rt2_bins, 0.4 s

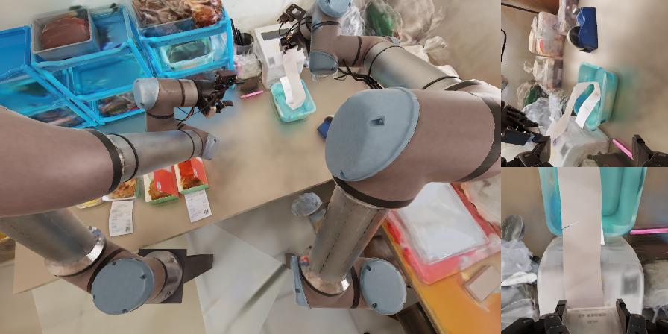R 796 -149 208, 52 15 -84, -27 96 0, 56. L 586 54 203, 46 -74 -49, -26 41 -87, 87. Camera 81 16 777, 37 -1 -93, 0 -100 2

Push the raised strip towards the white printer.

0 91 120 94 113 176 126 206 128 128 128 128 128 128 0
